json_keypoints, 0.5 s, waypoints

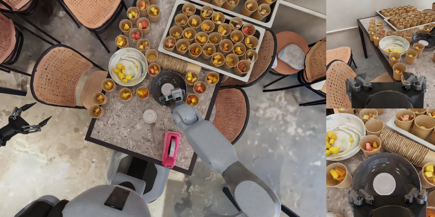R 569 -52 94, 41 30 -86, 59 -81 0, 88. L 292 443 263, 74 -31 -59, -39 -92 -1, 90. Camera 424 -63 1053, 5 1 -100, 31 -95 0
{"right": {"points": [520.0, -87.7, 197.2, 536.9, -8.5, 93.5, 600.6, -95.5, 93.5]}, "left": {"points": [202.6, 480.5, 333.8, 270.3, 392.8, 262.2, 313.3, 493.8, 263.3]}}

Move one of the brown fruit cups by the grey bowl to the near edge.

{"right": {"points": [445.7, -171.0, 216.8, 470.0, -107.0, 104.0, 500.5, -212.5, 104.2]}}
